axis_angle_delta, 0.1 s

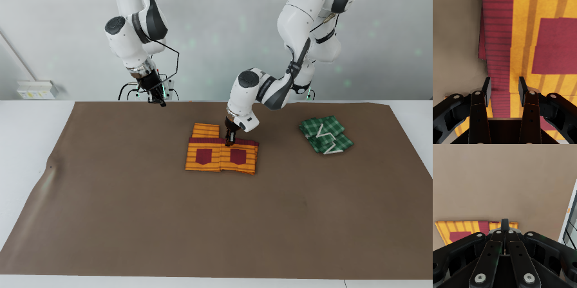R 334 -259 162, 0 25 -97, -100 7 1, 0. L 417 11 28, -2 -15 -99, 100 -6 -1, 41. Camera 1052 -40 879, -59 0 -81, -1 100 1

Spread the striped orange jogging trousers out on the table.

right position: 0.0 0.0 0.0
left position: 0.2 -0.7 -0.5; rotation: 0.49 -0.82 -0.30 1.4; gripper: 4.0
